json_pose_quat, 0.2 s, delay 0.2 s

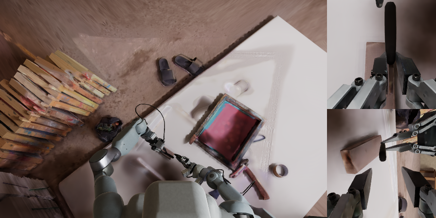R 342 -48 104, 56 72 -41, 32 27 91, 41. L 372 23 76, -39 -55 -73, -82 57 0, 12. Camera 53 22 1569, 39 1 -92, 0 -100 -1
{"right": {"position": [0.342, -0.048, 0.104], "rotation": [0.153, 0.307, 0.781, 0.522], "gripper": 0.041}, "left": {"position": [0.372, 0.023, 0.076], "rotation": [0.325, 0.430, -0.826, 0.167], "gripper": 0.012}}

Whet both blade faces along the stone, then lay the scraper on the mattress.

{"right": {"position": [0.337, -0.056, 0.102], "rotation": [0.165, 0.256, 0.790, 0.532], "gripper": 0.036}, "left": {"position": [0.383, 0.015, 0.076], "rotation": [0.325, 0.427, -0.827, 0.167], "gripper": 0.000}}
